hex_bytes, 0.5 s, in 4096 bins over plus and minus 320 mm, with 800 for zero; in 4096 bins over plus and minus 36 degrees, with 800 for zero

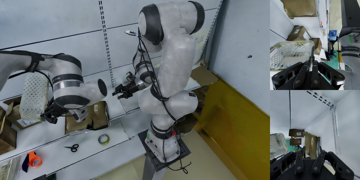R -130 770 661, -84 53 -11, 51 85 17, 58. L -419 572 381, -86 52 1, 13 23 -96, 10. Camera 874, 0 73 68, 100 0 0

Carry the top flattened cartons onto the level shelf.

8078017E97F57FA7FF53B9FC83B7E9A3F3F484FFFF
